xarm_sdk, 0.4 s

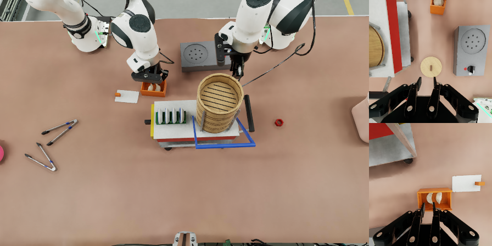R 296 -129 83, 0 0 -100, -12 -99 0, 27. L 333 218 200, 0 1 -100, -100 -3 0, 40. Camera 829 27 933, -35 -2 -94, 0 100 -2
right.set_servo_cartesian([295.9, -129.0, 82.9, 179.8, 0.0, -6.8])
right.set_gripper_position(252)
left.set_servo_cartesian([333.2, 217.9, 200.3, 179.9, 0.7, -88.2])
left.set_gripper_position(377)

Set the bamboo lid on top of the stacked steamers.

right.set_servo_cartesian([295.9, -129.1, 83.0, 179.8, 0.1, -6.8])
right.set_gripper_position(255)
left.set_servo_cartesian([327.0, 221.9, 133.8, 179.7, 0.0, -88.3])
left.set_gripper_position(378)
